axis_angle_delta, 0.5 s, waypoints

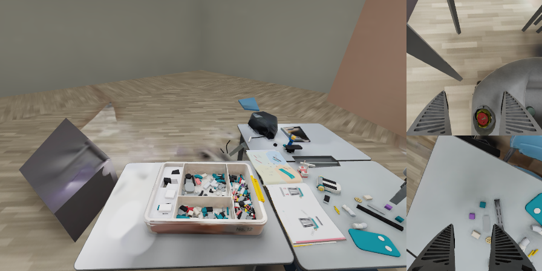R 471 -700 101, 14 -15 -98, -53 82 -20, 83. L 204 265 -207, 35 0 -94, 0 -100 0, 119. Base. Camera 43 24 590, 86 1 -50, 2 -100 0

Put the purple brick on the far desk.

right position: -0.2 1.1 2.1; rotation: 0.31 -0.92 0.25 0.7; gripper: 10.0
left position: 0.0 0.0 0.0
